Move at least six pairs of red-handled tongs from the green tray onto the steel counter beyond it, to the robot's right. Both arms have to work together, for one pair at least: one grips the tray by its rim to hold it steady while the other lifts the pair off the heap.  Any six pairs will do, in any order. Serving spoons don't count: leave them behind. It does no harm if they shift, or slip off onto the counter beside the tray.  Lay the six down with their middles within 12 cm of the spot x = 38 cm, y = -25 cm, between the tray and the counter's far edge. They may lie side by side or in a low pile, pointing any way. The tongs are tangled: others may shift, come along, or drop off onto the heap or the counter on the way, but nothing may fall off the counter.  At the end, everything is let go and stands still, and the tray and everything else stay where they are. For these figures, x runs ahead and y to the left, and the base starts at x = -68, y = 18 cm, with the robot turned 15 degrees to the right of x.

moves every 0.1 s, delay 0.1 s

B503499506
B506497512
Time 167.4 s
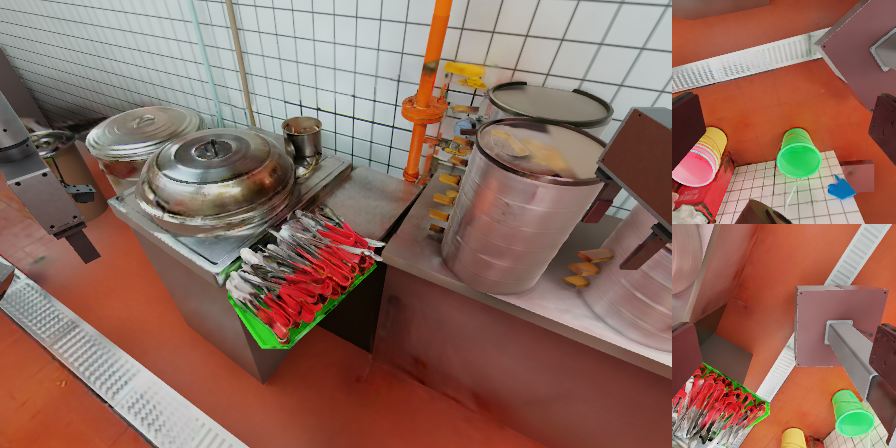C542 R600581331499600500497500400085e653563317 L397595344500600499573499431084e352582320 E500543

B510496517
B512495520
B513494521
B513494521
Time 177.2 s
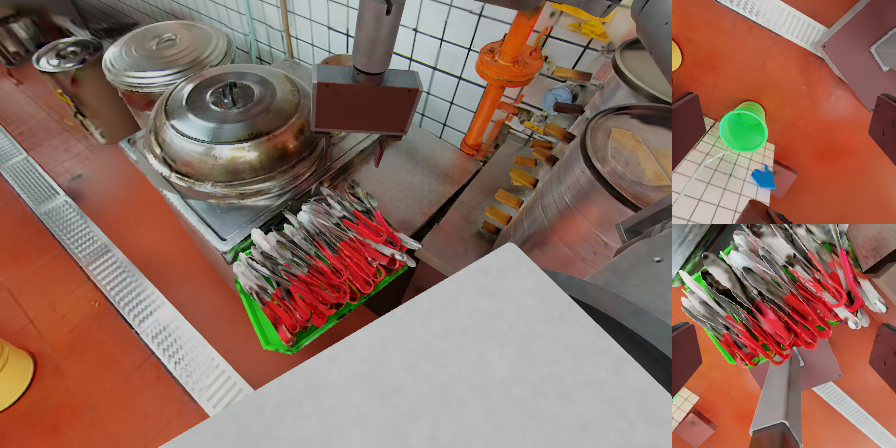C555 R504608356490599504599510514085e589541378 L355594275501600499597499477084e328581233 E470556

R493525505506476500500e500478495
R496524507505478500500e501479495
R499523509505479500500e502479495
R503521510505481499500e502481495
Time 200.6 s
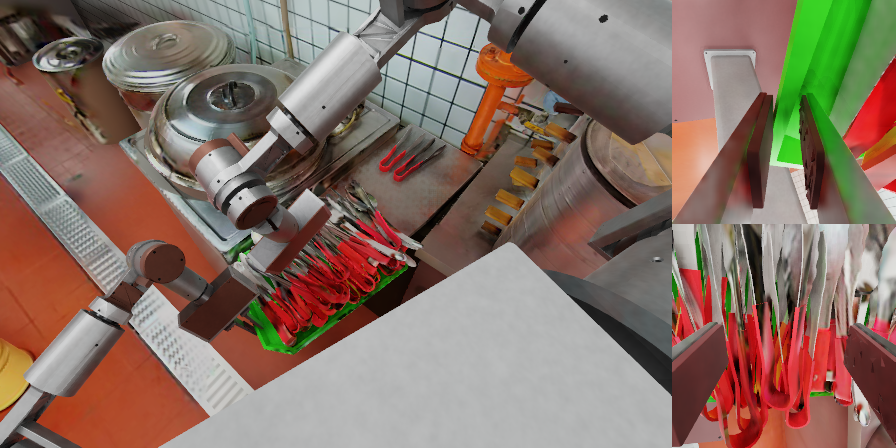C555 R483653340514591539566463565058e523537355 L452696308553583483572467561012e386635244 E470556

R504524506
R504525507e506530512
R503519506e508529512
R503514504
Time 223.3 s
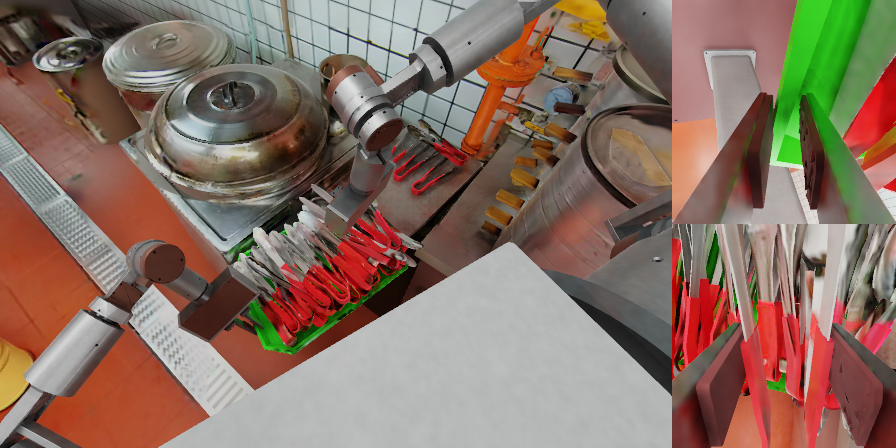C555 R507648355491598519562490578036e578536377 L453696308553583483572467561012e386635244 E470556

R513496551500502498490
R517495559500504498490
R518495562500503498490
R523499563500503498490
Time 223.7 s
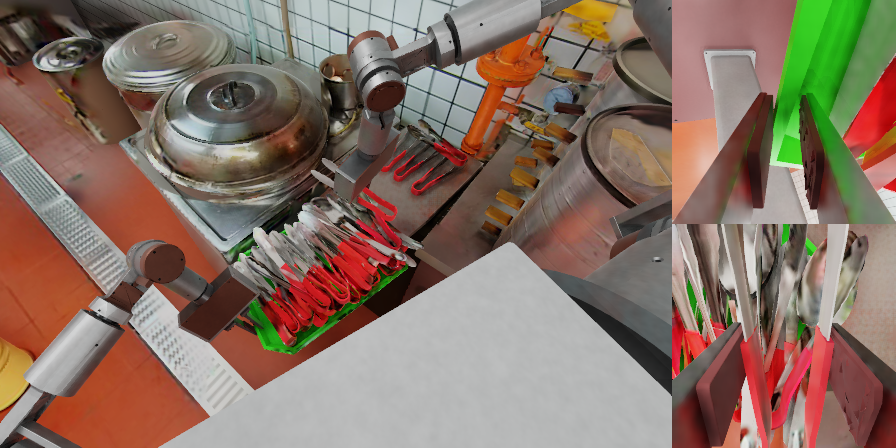C555 R514646379495598520563488577036e590537377 L453696308553583483572467561012e386635244 E470556

R527502559499503498490
R534506556499504497490
R539510551500505496490
R544515545500504496490
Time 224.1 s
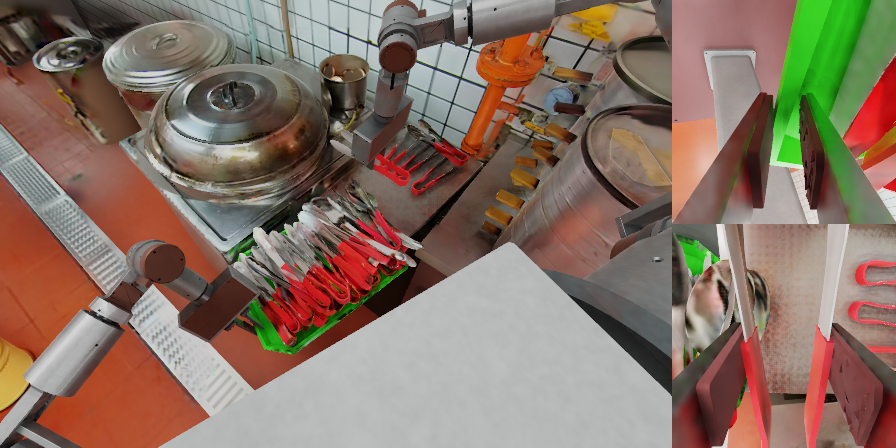C555 R527648404500598520566485574036e600539376 L453696308553583483572467561012e386635244 E470556

R548518541499504496490
R550519540499504496490
R550520538500504497490
R550522538500504497490
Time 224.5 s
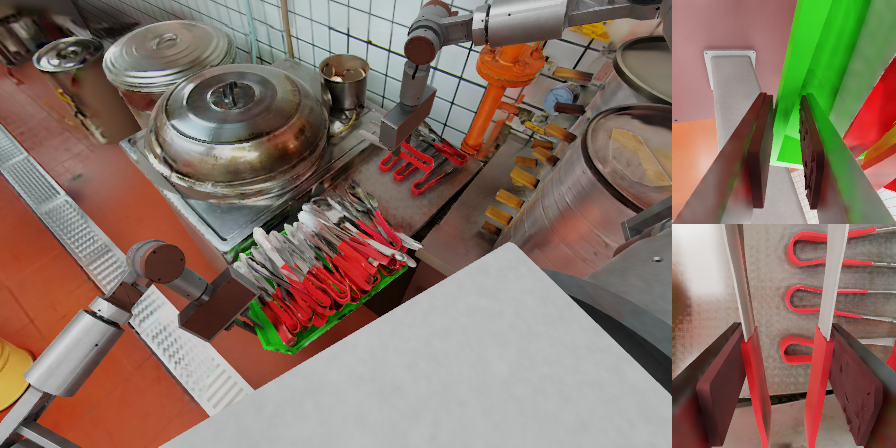C555 R548655421507598519569481570036e608545375 L453696308553583483572467561012e386635244 E470556

R550523538500504496490
R543526533500503497490
R536529529
R528531523
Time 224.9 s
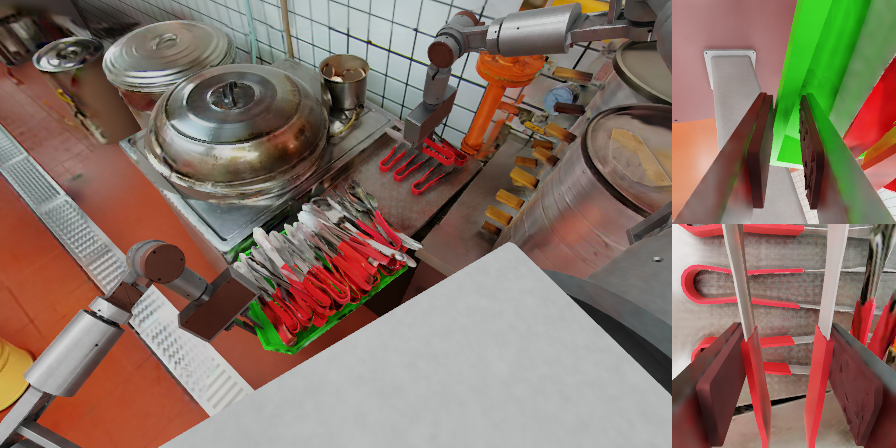C555 R567666436511598519570479568036e612552375 L453696308553583483572467561012e386635244 E470556

R522532519
R511525510
R506519504
R502516501
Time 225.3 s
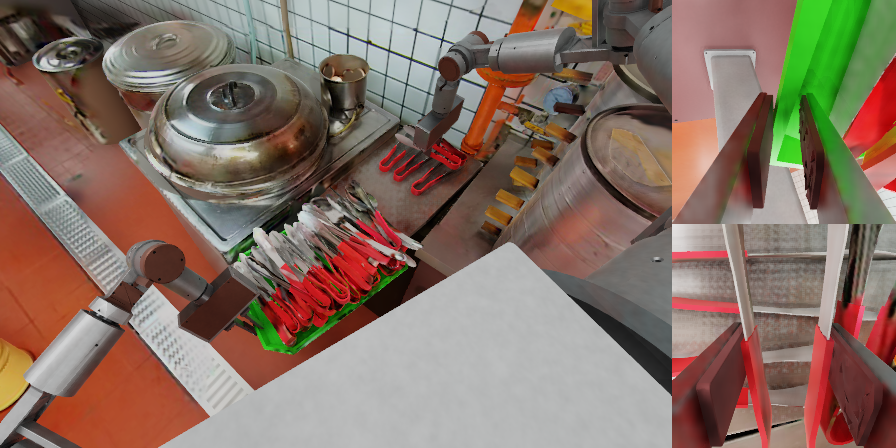C555 R574676441512598519570479568036e612559375 L452696308553583483572467561012e386635244 E470556

R501516500
R499509500500500500514
R499503500500500500510
R500500500500500500506
